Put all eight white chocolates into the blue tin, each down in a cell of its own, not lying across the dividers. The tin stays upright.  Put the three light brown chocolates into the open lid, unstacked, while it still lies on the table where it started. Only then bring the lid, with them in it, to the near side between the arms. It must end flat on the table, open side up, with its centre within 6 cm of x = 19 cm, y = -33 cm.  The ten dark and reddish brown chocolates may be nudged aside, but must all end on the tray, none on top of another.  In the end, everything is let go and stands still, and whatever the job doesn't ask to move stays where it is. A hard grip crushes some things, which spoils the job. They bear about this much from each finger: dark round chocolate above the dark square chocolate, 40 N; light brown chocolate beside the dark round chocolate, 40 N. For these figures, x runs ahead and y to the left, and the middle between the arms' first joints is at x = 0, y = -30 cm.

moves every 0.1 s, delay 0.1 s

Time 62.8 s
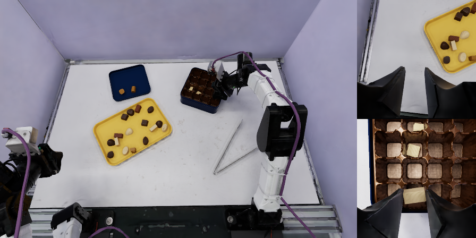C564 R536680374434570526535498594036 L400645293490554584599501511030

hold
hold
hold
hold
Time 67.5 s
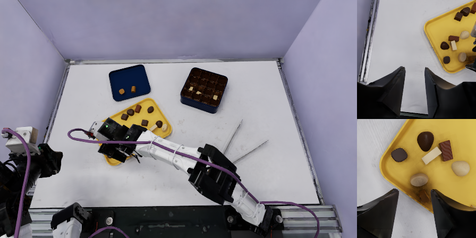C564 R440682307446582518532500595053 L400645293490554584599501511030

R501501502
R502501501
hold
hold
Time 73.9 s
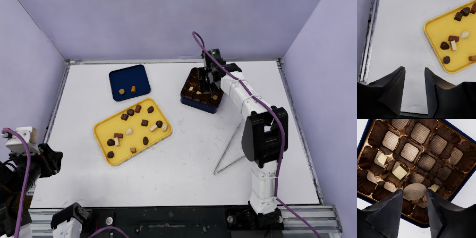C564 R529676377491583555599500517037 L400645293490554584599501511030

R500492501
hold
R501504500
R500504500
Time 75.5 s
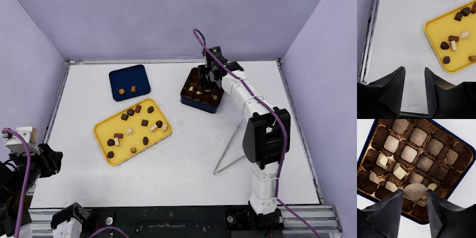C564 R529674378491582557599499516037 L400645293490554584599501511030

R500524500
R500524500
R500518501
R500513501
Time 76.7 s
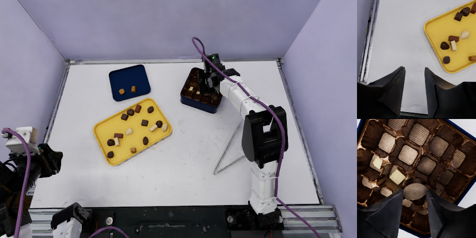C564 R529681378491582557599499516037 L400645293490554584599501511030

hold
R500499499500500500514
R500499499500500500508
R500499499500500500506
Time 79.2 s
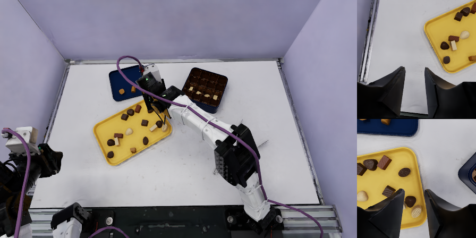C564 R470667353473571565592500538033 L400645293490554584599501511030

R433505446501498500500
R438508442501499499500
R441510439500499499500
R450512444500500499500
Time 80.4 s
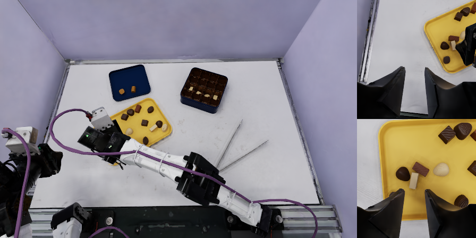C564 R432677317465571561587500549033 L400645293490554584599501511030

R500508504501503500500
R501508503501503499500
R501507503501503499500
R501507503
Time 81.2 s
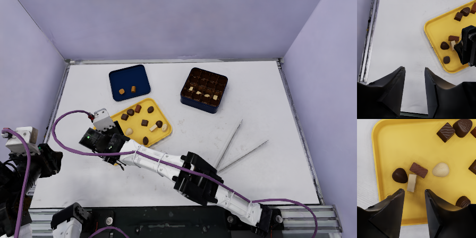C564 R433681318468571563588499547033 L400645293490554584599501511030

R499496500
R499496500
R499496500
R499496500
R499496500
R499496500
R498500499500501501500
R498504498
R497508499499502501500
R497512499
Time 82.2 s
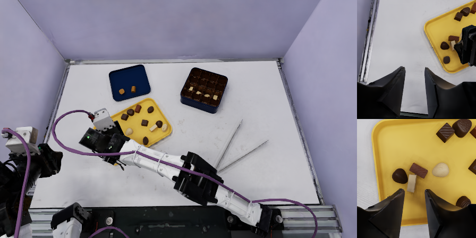C564 R433681318468570563589499546033 L400645293490554584599501511030

R497517499
R497521499
R497523499
R498524499
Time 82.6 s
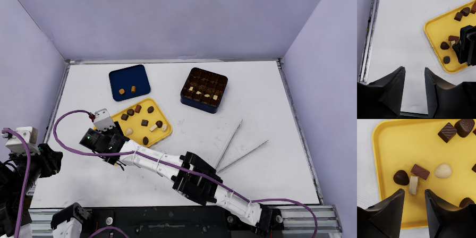C564 R432682318467570563589501545033 L400645293490554584599501511030

R499525498
R500526498
R502524497
R503522497499500497500
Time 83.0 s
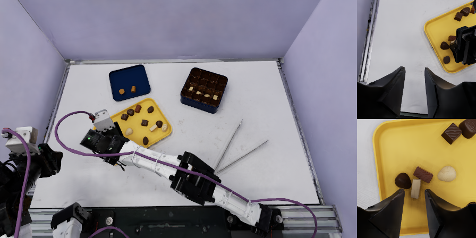C564 R430685319466569564589502545033 L400645293490554584599501511030

R504519496499500497500
R504517496499500497500
R504516496499500497500
R504515496499500497500
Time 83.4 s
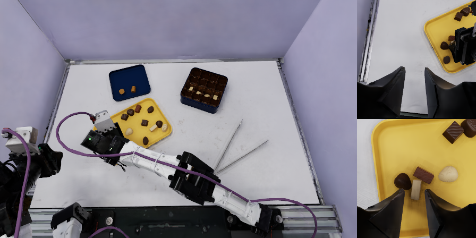C564 R430686319466569564589502545033 L400645293490554584599501511030

R504514496499500497500
R502511497
R501506497
R499502498
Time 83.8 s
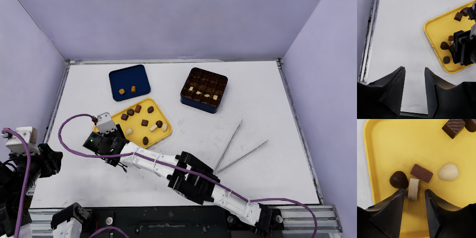C564 R431690318468570563589500545033 L400645293490554584599501511030

R499499499
R499498500
R500498500
R500498501
R500498501
R500498500
R500498501
hold
R500498500
R500498500500500500494
R500498500500500500494
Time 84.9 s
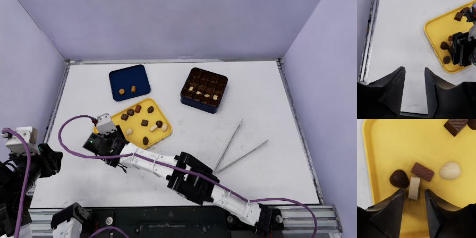C564 R431690318468571563589500545032 L400645293490554584599501511030

R500498500500500500488
R500498500500500500488
R500498500500500500488
R500498500500500500489
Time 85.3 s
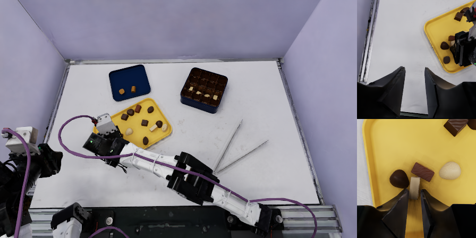C564 R431690318468571563589500545017 L400645293490554584599501511030

R500498500500500500491
R500498500500500500491
R500498500500499500495
R500498500500499500495
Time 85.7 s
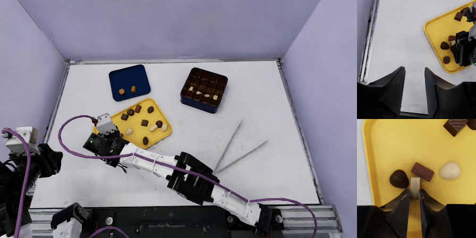C564 R431690318469571563589500545014 L400645293490554584599501511030

R499490501501499502495
R497481501501499503504
R496464502502500506500
R495447502504500509500
R501438513504500511500
R508430524505500512500
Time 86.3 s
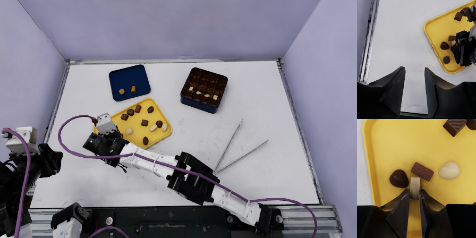C564 R431688318468570564589500545014 L400645293490554584599501511030

R526435546504500509500
R542449564502500506500
R558466578501499502500
R565478579
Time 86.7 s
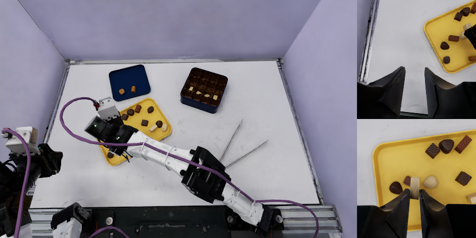C564 R438672330465565567590505542014 L400645293490554584599501511030

R565481569500496499500
R560477560500494501500
R559471555501493502500
R563470552502492502500
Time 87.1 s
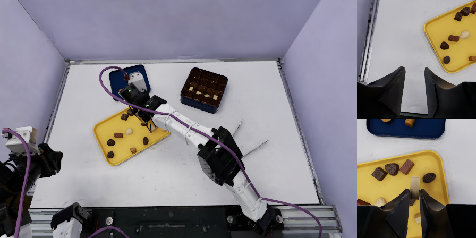C564 R460672354471569567593502538014 L400645293490554584599501511030

R570470549502493501500
R573472547502493501500
R575474541501493500500
R576476536501493500500
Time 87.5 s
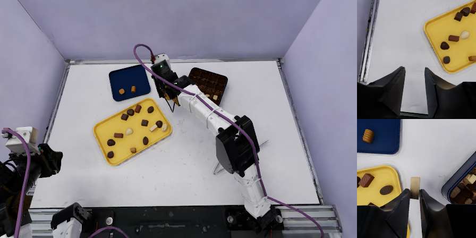C564 R483668372473569567593502537014 L400645293490554584599501511030

R578477530500493499500
R578475527501492500500
R569477522502492500500
R559478519504492501500
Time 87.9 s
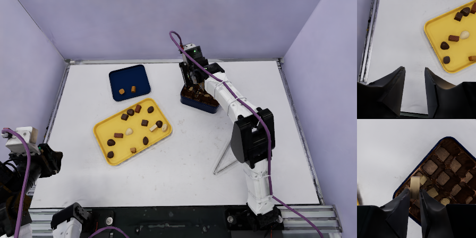C564 R511669384477573564594499535014 L400645293490554584599501511030

R534487513505492502500
R514497509505492503500
R499502506505492503500
R491506504504492504500
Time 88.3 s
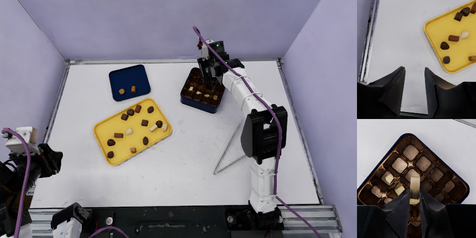C564 R526671388478574564594498535014 L400645293490554584599501511030

R492500505505494504500
R493497506505495504500
R494496504504495503500
R494494504503495503500
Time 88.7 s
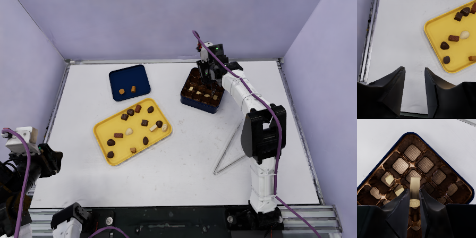C564 R525673389476573564593498537014 L400645293490554584599501511030

R495495503503495503500
R495495503503495503500
R496495502503496503500
R497496501502497502500
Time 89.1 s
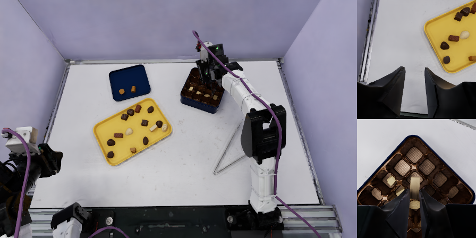C564 R524673389473572564592499539014 L400645293490554584599501511030

R498496500
R499494500
R500494501
R501495500
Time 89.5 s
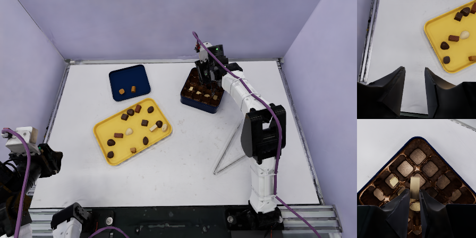C564 R523673389471571564591500542014 L400645293490554584599501511030

R501495500
R501495500
R501495500
R501495500
R501496500
R501498500
hold
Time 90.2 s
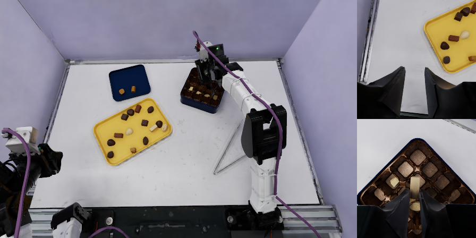C564 R522672389470570565591500542014 L400645293490554584599501511030

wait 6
R502508500
R503515501
R503521501
R503523502
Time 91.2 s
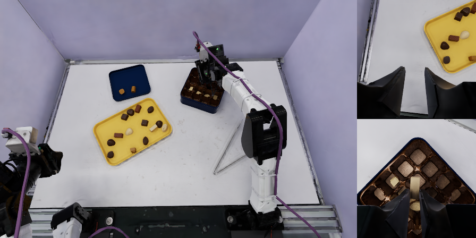C564 R523673389470571564591500542014 L400645293490554584599501511030

R503522504
R503521505
R503518505
R503516504
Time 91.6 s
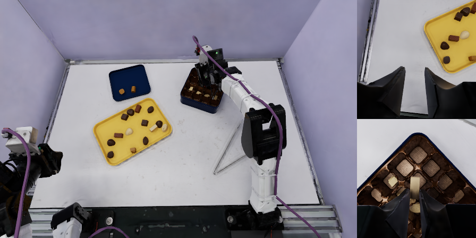C564 R523677389470570565591500542014 L400645293490554584599501511030

R503515503
R503514503
R503515502
R503514501
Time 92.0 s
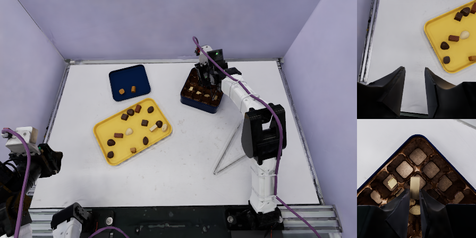C564 R523677389470569566591499542014 L400645293490554584599501511030

R503515500
R502515499497501499500
R500512499
R499507499
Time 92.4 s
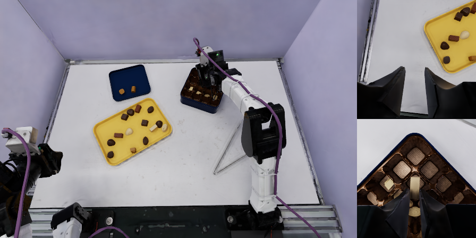C564 R523679390471570565591500541014 L400645293490554584599501511030

hold
R499496500
R498495500
R498495500
R498495500
R499495500
R499495500
R500495500
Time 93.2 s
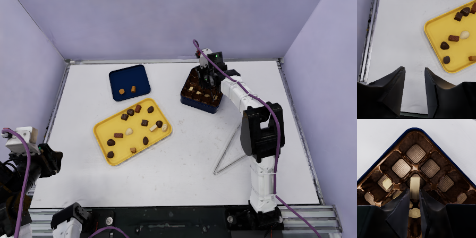C564 R524682389471571564591500541014 L400645293490554584599501511030

R500495501
R500494502
R499494502
R499495502
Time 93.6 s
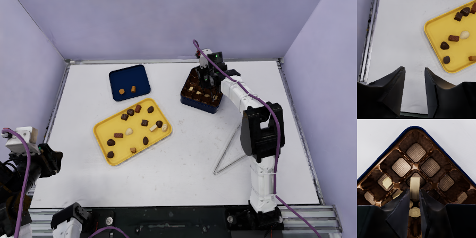C564 R524681389471571564591500541014 L400645293490554584599501511030

R500496501
R500498500
R500498500
R500498500501500500514
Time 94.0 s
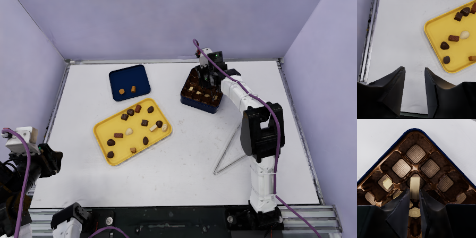C564 R524681390471571564591500541014 L400645293490554584599501511030

R501498501501500500508
R500498500501500500506
R500498500
R500498500
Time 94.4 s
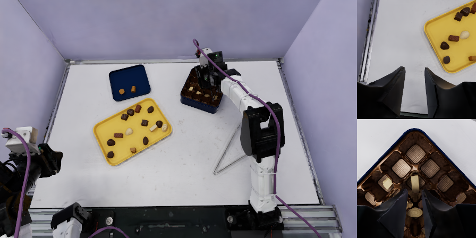C564 R524681390471571564591500541022 L400645293490554584599501511030

R500498500
R500498500
R500490501502500500500
R500482501504500501500
R500464501507500502500
R499448501510500502500
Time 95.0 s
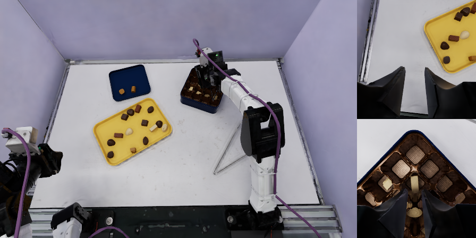C564 R524679390471570565591499541022 L400645293490554584599501511030

R493446495510495503523
R486453489508491502523
R469471473504479501517
R452487458499468499500
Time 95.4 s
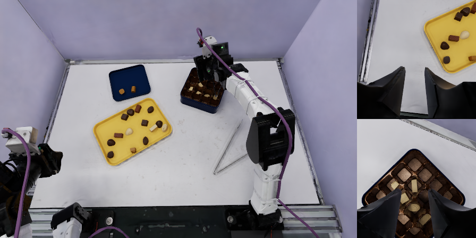C564 R523662390468561572591497542045 L400645293490554584599501511030

R437501442496457498500
R430506432494450497500
R434510425493448496500
R440510422493447495500
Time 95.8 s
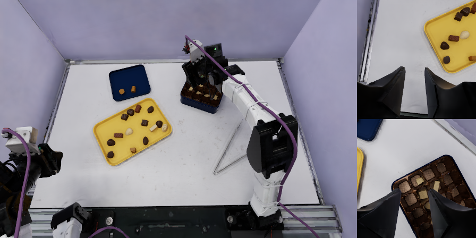C564 R508658377447562558571495570045 L400645293490554584599501511030

R447512419493447495500
R451511417493447495500
R455511417495447495500
R458511419496447496500
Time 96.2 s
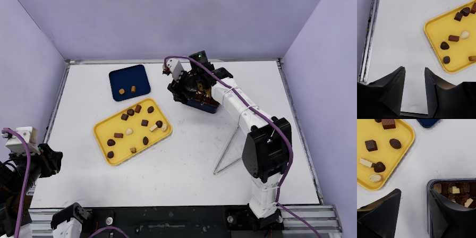C564 R493661357432568526532496595045 L400645293490554584599501511030

R465525429496455497500
R472539439494462498500
R482552458493475498500
R489563471491484498500
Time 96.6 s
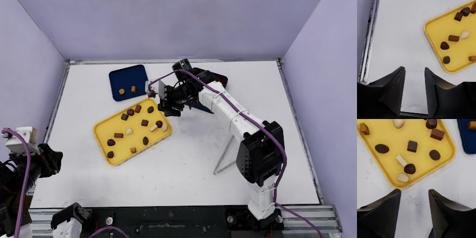C564 R482662340429570501493491599045 L400645293490554584599501511030

R493561479490490498500
R492551486492493500500
R491534488494494502500
R491524488494495502500
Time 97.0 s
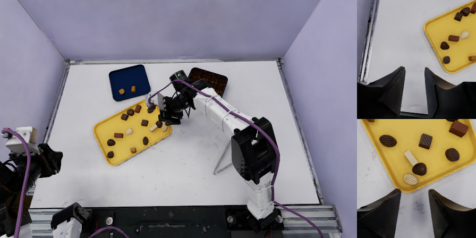C564 R482675337431573495486494599045 L400645293490554584599501511030

R492520487494495502500
R493519485493495501500
R494520484492495501500
R494519483491495501500
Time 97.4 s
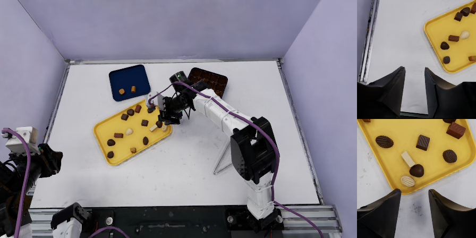C564 R481675338430572496486492599045 L400645293490554584599501511030

R495519485492495500500
R498515488494497499500
R501508492496498499500
R502501495
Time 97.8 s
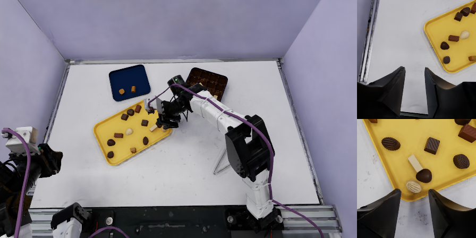C564 R480680335430571489482498598045 L400645293490554584599501511030

R502497498
R501497500
R501497501
R501497502
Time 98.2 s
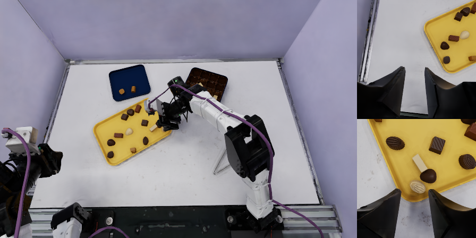C564 R480681333431571487481500598045 L400645293490554584599501511030

R500497503
R500497503
R500497503
R500497503
R500497503
R500497503
R499504504502507492500
R498510504503514484500
R497518505503515483500
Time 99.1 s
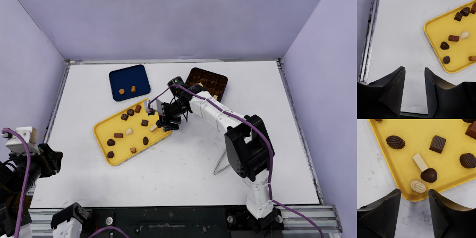C564 R480681333432573488483501599045 L400645293490554584599501511030

R496522506503514485500
R499524511503511491500
R502526514502509494500
R502523512502506496500
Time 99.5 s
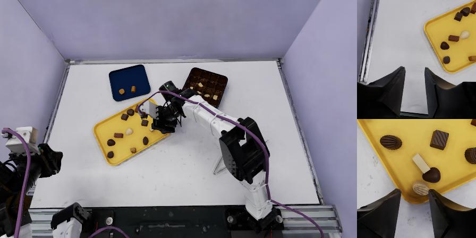C564 R478685332440580495491500600045 L400645293490554584599501511030

R502518508501505497500
R503514506501504497500
R503512505500503497500
R503512504500503497500
